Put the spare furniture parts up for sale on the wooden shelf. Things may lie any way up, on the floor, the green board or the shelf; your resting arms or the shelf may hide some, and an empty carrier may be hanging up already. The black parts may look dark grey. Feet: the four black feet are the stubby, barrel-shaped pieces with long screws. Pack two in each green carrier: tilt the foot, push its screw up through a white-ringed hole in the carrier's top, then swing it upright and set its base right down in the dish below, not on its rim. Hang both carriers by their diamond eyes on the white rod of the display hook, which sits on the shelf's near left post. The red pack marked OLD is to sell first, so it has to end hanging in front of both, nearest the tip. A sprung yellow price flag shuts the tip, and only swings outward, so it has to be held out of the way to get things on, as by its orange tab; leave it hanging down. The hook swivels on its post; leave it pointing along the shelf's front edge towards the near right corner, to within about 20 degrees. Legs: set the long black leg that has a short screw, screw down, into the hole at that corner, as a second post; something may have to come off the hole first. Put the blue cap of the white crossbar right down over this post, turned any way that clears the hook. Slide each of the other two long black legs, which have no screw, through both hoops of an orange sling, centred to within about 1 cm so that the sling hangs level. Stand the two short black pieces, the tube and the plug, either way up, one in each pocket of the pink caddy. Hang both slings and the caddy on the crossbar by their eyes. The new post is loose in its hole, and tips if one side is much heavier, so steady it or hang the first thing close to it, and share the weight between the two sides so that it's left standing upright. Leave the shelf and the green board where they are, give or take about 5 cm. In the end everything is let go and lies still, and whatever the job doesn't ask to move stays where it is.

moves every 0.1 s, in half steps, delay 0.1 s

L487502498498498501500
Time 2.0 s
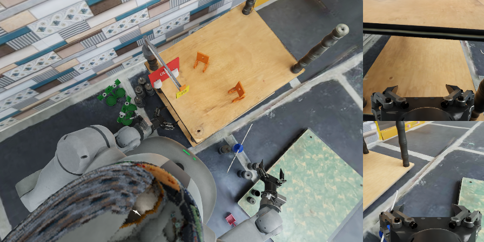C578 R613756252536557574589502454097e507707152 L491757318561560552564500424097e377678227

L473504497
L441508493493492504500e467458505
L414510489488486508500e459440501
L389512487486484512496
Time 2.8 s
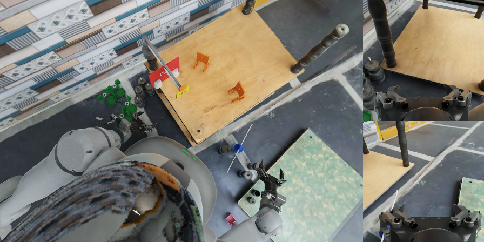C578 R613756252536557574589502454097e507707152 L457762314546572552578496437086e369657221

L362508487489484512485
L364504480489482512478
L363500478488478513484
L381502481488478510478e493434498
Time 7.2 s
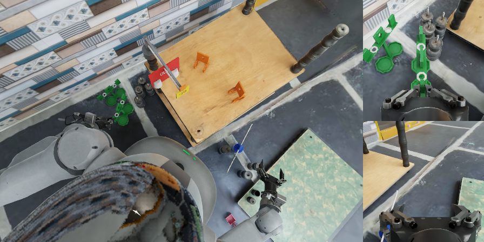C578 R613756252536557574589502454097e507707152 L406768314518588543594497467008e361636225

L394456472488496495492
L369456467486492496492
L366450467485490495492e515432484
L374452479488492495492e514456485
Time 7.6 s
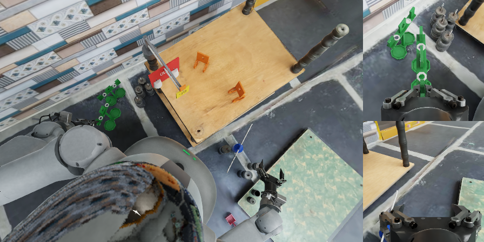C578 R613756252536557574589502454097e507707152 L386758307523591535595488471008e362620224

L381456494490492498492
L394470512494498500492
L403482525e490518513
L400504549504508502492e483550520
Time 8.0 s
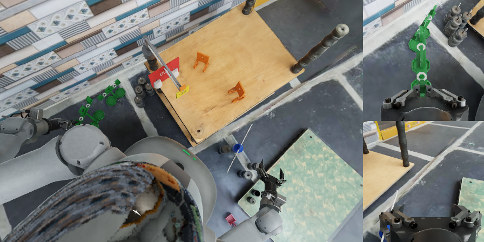C578 R613756252536557574589502454097e507707152 L365751306525592529595483474008e362614226

L393518566510510502492
L387536581514514507492
L387550581515518508492
L404564575515520508492
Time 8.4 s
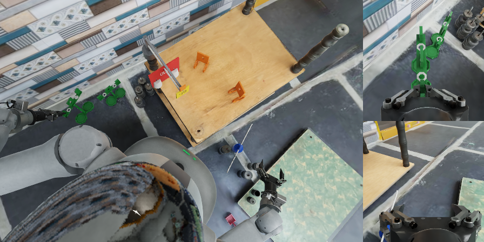C578 R613756252536557574589502454097e507707152 L346755320526590534592487463008e357626235

L407572567516518510492
L431570546514514507492e500592558
L448564531511510507492
L471548515507506505492
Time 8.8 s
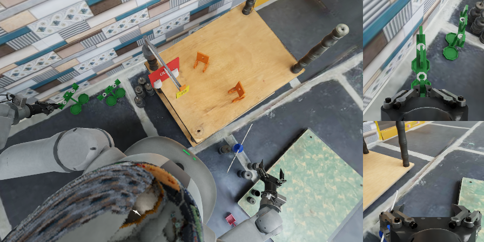C578 R613756252536557574589502454097e507707152 L332769333527587540586497449008e355643249

L484534506505504503492
L493516501
L497506497
hold
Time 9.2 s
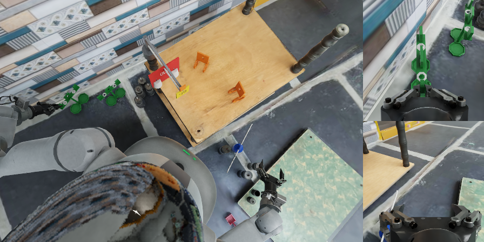C578 R613756252536557574589502454097e507707152 L329775335527586542585500447008e356651253

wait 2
L500508500
L500516500
L500518500
L498516501
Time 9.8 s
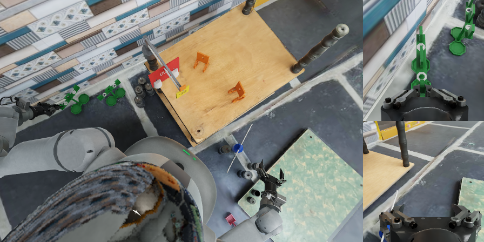C578 R613756252536557574589502454097e507707152 L329777335527586543585500447008e357652253

L498510501
L500510500
L500512500
L501514502
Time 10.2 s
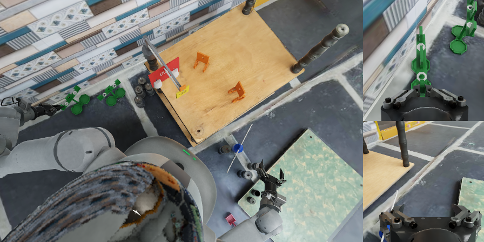C578 R613756252536557574589502454097e507707152 L329779335527586543585500447008e357654254

L498508501498502501525
L500502500498502501525
L500500500500500500520
L500500500500500500506
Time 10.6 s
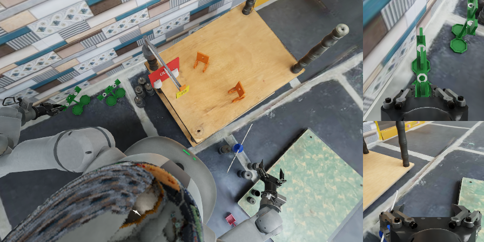C578 R613756252536557574589502454097e507707152 L329781335527587542584500446028e357655255

hold
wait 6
L496488493
L492476488
L487456479
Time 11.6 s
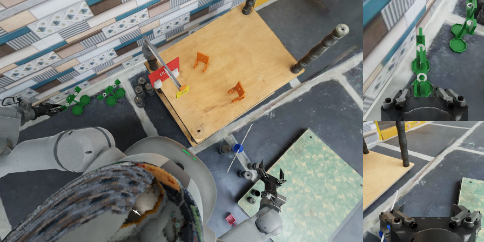C578 R613756252536557574589502454097e507707152 L328779334527587542584500446031e357654254

L487444472502500499500
L498446476505500496500
L514454483508502493500
L542462493511504491500
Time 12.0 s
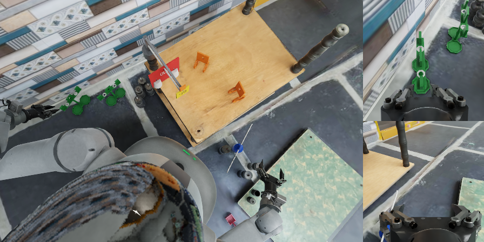C578 R613756252536557574589502454097e507707152 L327769329528586544584500446031e356646248

L560466499511502491500
L597474509512504490510
L623480518515506487510
L643488522515506487515
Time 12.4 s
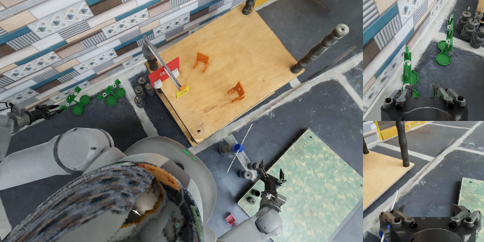C578 R613756252536557574589502454097e507707152 L337764329533581549583500445034e357642240

L641494524513506491510
L646500520512508492514
L646504520512508492510
L645516515512508492515
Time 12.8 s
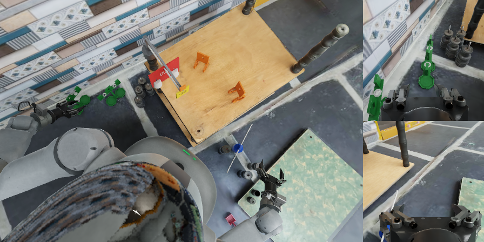C578 R613756252536557574589502454097e507707152 L364762334539573555581501441050e359643232

L642524512510508494510
L634542503509508492515
L628554496509506492510
L617572489506504492515
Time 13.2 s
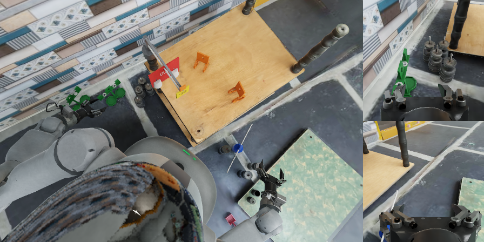C578 R613756252536557574589502454097e507707152 L395769336546566559577503436069e363653229

L613580487507506489510
L599586499505506490510
L588592504503502492505
L569574519503502495500
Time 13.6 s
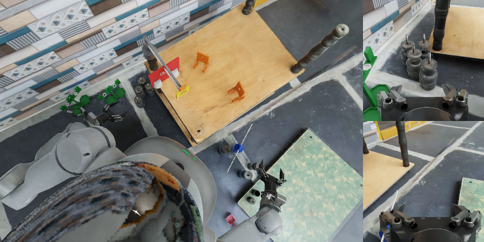C578 R613756252536557574589502454097e507707152 L418785335553560560574501433083e370670232

L554564523502502496500
L528540523
L516526515
L504512507
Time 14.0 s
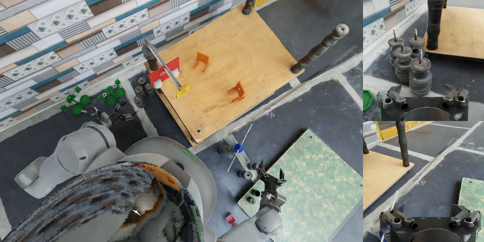C578 R613756252536557574589502454097e507707152 L428796340555558560574500432084e376682237

L503506503
L499504498
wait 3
L512516514
L522526526
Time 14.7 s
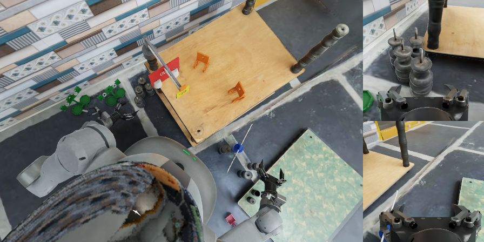C578 R613756252536557574589502454097e507707152 L429797341555558560574501432084e377683238

L526526530
L517522523
L509514511
L508512509
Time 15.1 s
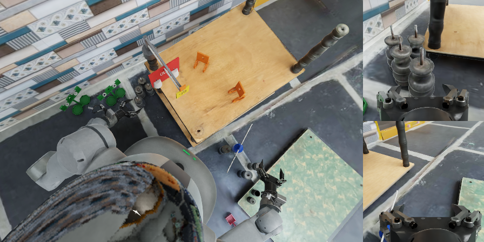C578 R613756252536557574589502454097e507707152 L433802346555558560574501432084e380688243

L509512511
L509510511
L508510509
L508512509
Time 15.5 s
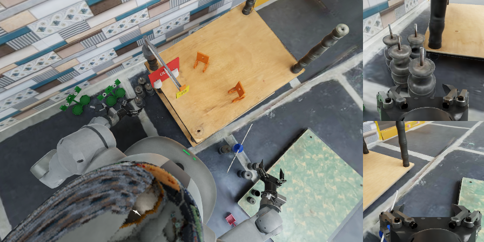C578 R613756252536557574589502454097e507707152 L435804348555558560574501432084e381690245

L508510509
L505510509
L502506506
L503502503499500498460
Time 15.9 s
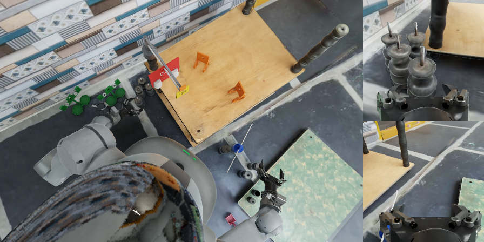C578 R613756252536557574589502454097e507707152 L436805349555558560574501432084e383692246

L500502500499500498460
L500500500500500500460
L500500500500500500460
L500500500502500499460
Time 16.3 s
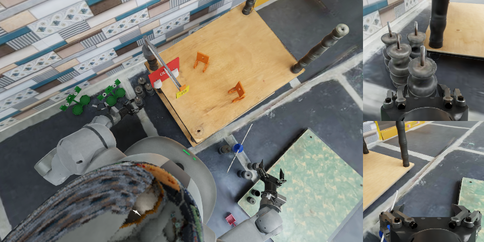C578 R613756252536557574589502454097e507707152 L436806350555558560574500432059e383692247

L502500499502500499460
hold
hold
hold
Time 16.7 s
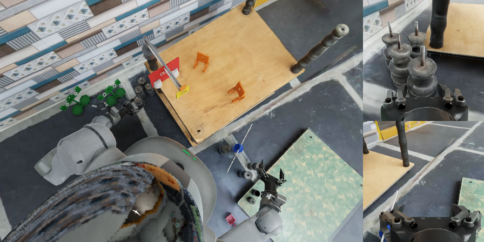C578 R613756252536557574589502454097e507707152 L436806350555557561574500433059e383692246

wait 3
L500486500
L500472500
L497448500494492500490
L494430502489484499490
L492422494485476497490
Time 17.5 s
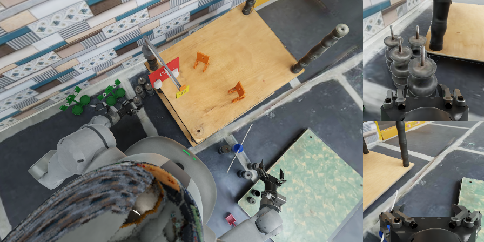C578 R613756252536557574589502454097e507707152 L435800348552560560576498436059e380688242

L487426485479470497490
L475442471472466495490
L465450469469462495490
L455462475464460494490e488466471
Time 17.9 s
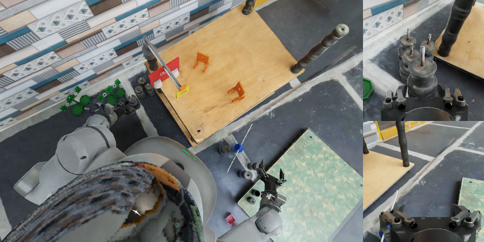C578 R613756252536557574589502454097e507707152 L430790342539572558589485457059e377680231

L452468484464462492490e481470493
L450482488467470492490
L450496485468474490490
L449514481468476488490e475484526
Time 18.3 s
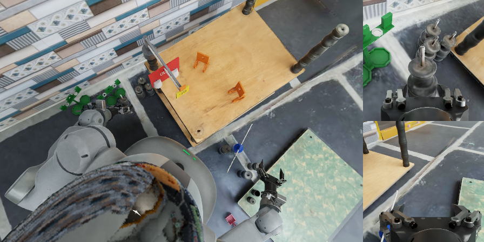C578 R613756252536557574589502454097e507707152 L420787336531584545595471488059e375675228

L448530473470476486490e467478539
L440552464470480489490
L442562466468482488490
L447556493475484490490e475498566
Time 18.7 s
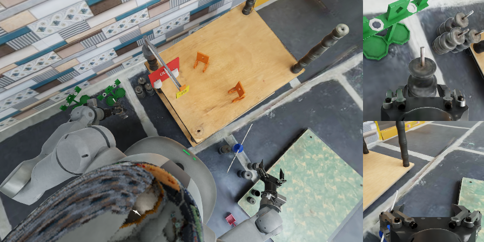C578 R613756252536557574589502454097e507707152 L411794329534589530591461511059e371674234

L451546516484488493490e471492580
L463534516489496496490
L474524512493496498490
L489510509e489490530
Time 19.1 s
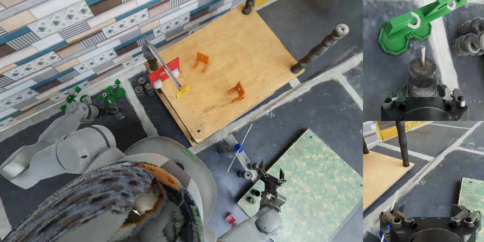C578 R613756252536557574589502454097e507707152 L403802331537590522588458521059e367674246

L498502504e487486522
hold
hold
hold
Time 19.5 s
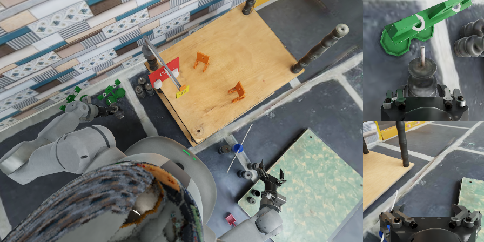C578 R613756252536557574589502454097e507707152 L402803332538590522588458522059e366673249

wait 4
L490498513
L483500523
L479500528e482478550
L478500527e479470558
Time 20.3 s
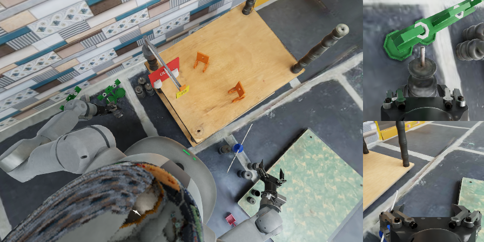C578 R613756252536557574589502454097e507707152 L400803334537590522588458522059e366673251

L477504517507504508490
L484506509512502511490
L494504505515500511490e492484497
L496502511518500511490e492484499
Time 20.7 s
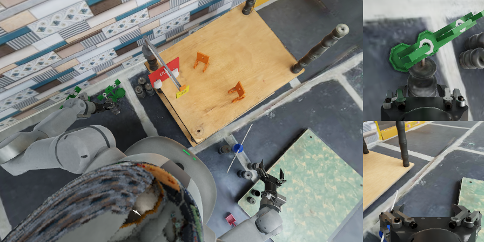C578 R613756252536557574589502454097e507707152 L395803340533590528590461520059e363669257

L495500510515502511490
L495500510513502510490
L493496511512502508490
L492494512512500508490
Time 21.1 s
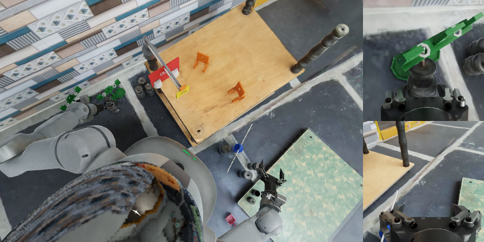C578 R613756252536557574589502454097e507707152 L393803343526589538593467515059e362667256

L492490515512500508490
L493488516511500507490
L490494519518500511490
L490500519523500517490
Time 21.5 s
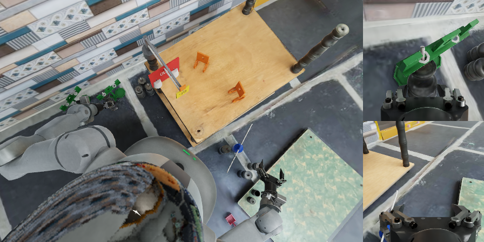C578 R613756252536557574589502454097e507707152 L390801347520586547595472512059e363667253

L495506510523500517490
L499504514526502518490
L496506514526502518490
L493508511524500516490
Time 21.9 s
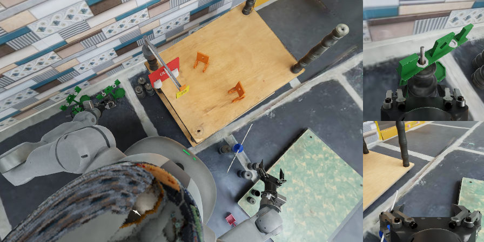C578 R613756252536557574589502454097e507707152 L388801351508578563598483507059e366672249

L495506504513498510490
L497506503512500508490
L493500514519502513490
L494508505515500511490
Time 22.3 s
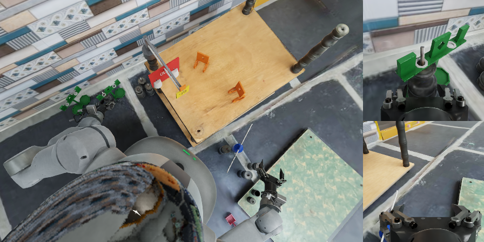C578 R613756252536557574589502454097e507707152 L387801354502569573599491505059e369676246

L494508505515498511490
L493504511518500511490
L495506507515500511490
L493506501507500508490
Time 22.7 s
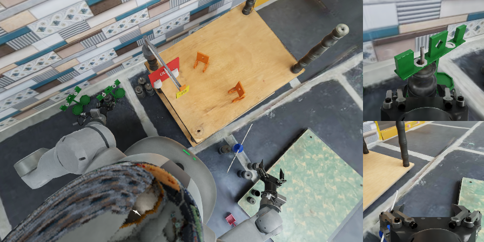C578 R613756252536557574589502454097e507707152 L385801356496559581600499505059e373681245

L502504499
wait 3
L500500503
L497500503
L498502501
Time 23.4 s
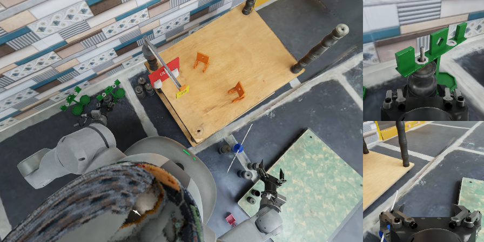C578 R613756252536557574589502454097e507707152 L385802355495558582600501505059e374683245

L498504501
L501506502
L500508500
L502510499
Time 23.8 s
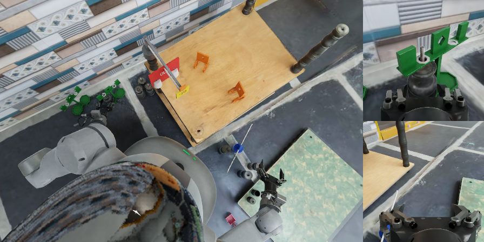C578 R613756252536557574589502454097e507707152 L384803356495557582600501505059e375684246

L502510499
L502508499499500498514
L502504499500500500508
L502502499500500500506
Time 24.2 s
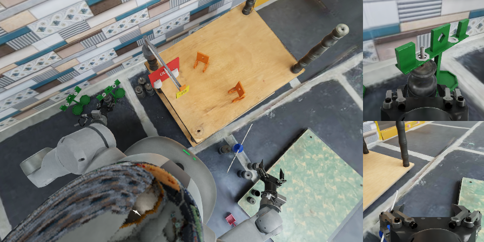C578 R613756252536557574589502454097e507707152 L384804356495558582600501505063e375684246

hold
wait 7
L500492487
L502482475
L504462446500502500500
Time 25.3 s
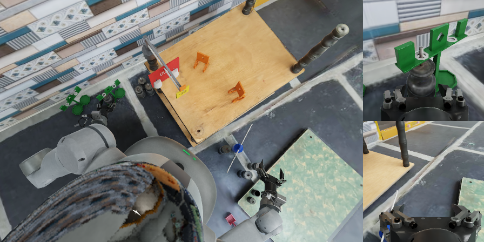C578 R613756252536557574589502454097e507707152 L385804354496558581600501505067e375683244

L508444430502506499500
L518448426503512497500
L530454437505518496500
L543472458503522495505
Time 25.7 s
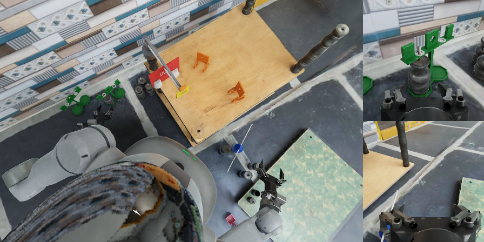C578 R613756252536557574589502454097e507707152 L387795340501557582600500498067e370674236

L546486471503522495505e502490477
L563498496505524496508e511510491
L569506512505522496506
L583500542505526496508
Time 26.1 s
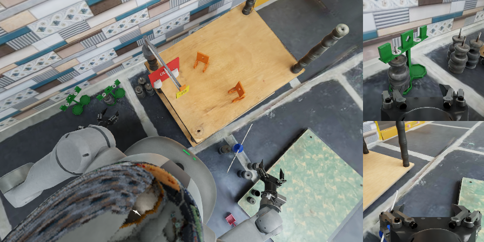C578 R613756252536557574589502454097e507707152 L399793335517555582598497482073e370671233

L590492559503528497506
L587492568503524500508e504526544
L590496565500520503505e510530542
L582508556497516505500
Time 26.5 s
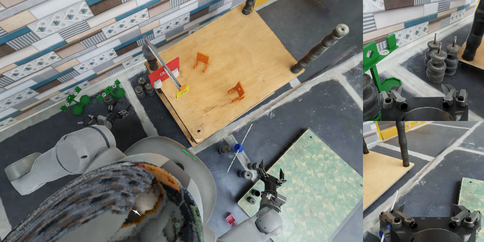C578 R613756252536557574589502454097e507707152 L416793346532554578593496464082e370676242

L575516554498516507500
L550520534498512507500
L522516523500508506500
L503510510
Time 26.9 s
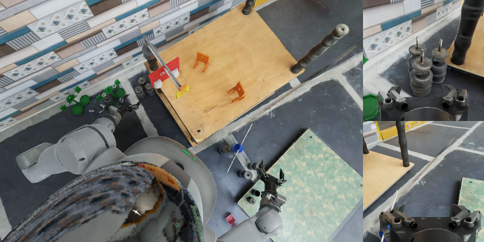C578 R613756252536557574589502454097e507707152 L430796355537557573589499455083e372682250

L500504506
L498502501
L500500500
hold
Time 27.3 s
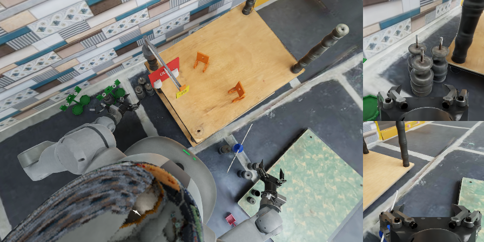C578 R613756252536557574589502454097e507707152 L430797356537557573589500454083e373683252

hold
L510512518
L517522533
L518524537
L511522528
L503514513
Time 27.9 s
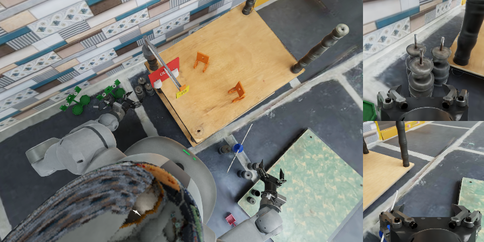C578 R613756252536557574589502454097e507707152 L433801361538557573589500454083e376687255

L502510511
L505512512
L507510515
L505510512
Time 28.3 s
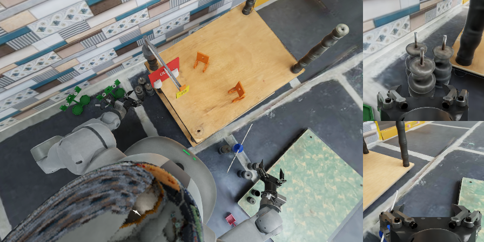C578 R613756252536557574589502454097e507707152 L434803364537557573589500454083e378690257

L503510510
L503510510
L505510512
L504506507
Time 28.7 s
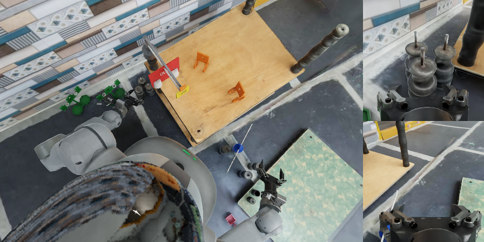C578 R613756252536557574589502454097e507707152 L436805366537557573589500454083e380692259

L501504502500500500460
L499502498500500500460
L500500500500500500460
L500500500500500500460
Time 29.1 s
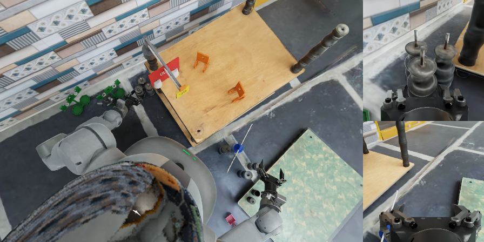C578 R613756252536557574589502454097e507707152 L436806367537557573589500454058e381692260

L500500500500500500460
L500498500500500500460
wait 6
L500488503
L500476503
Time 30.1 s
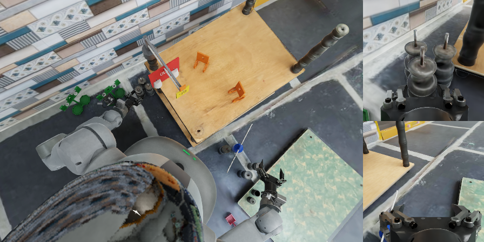C578 R613756252536557574589502454097e507707152 L436806367537558573589500454058e381692260

L496472501492488499490
L493478498483478499490
L492482491476468497490
L486490483470460496490
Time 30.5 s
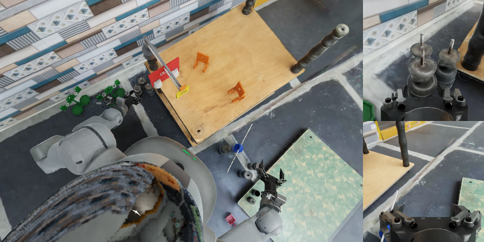C578 R613756252536557574589502454097e507707152 L433803365528565570594497465058e378690257

L485494479468458496490
L485496479466458495490
L485494479467456492490
L486492478467456489490
